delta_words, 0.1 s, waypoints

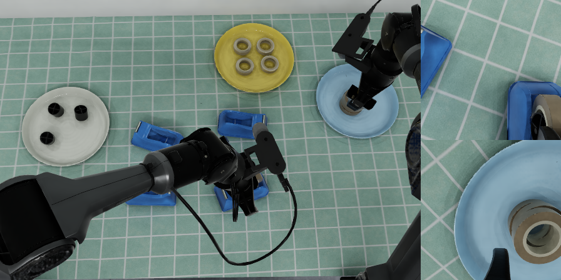R 334 771 407, 1 100 7, 58 -7 81, 72. L 92 777 217, 38 91 16, 36 1 -93, 12. Camera 858, 3 93 36, 100 -3 0

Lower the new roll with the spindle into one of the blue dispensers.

R right 0 tipaway 1 open 1 L down 6 tipaway 0 close 12
